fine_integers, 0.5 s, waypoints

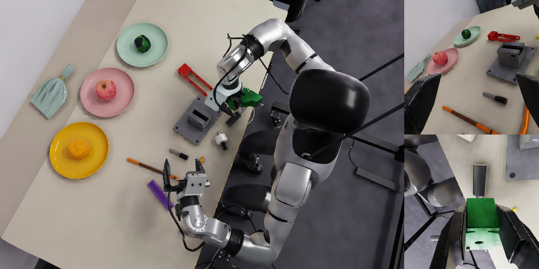R 213 -74 101, -23 15 -96, 91 -31 -27, 30. L 269 173 175, 56 -79 -23, -80 -45 -39, 82. Camera 153 304 972, 12 -27 -96, -91 -40 0
21306,-7367,10083,-23439,-16659,1524,2990,26935,17285,17487,17314,-14144,17063,8180

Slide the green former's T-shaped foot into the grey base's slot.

22574,-3092,12250,-21728,-11698,1287,0,27904,14543,9050,17527,-15991,22169,8180
